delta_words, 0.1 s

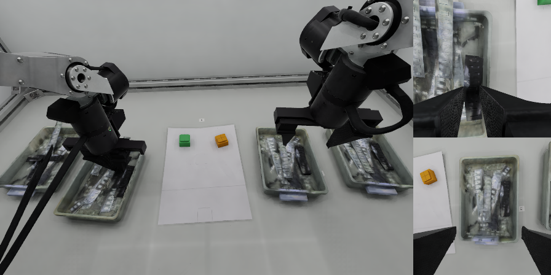R 197 309 273, 1 99 17, 100 0 -8, 87. L -216 387 271, 0 100 1, 100 0 -8, 21. Camera 456, -2 73 68, 100 3 0

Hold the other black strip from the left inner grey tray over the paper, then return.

R right 0 open 1 L left 2 down 17 near 1 tipaway 0 close 11
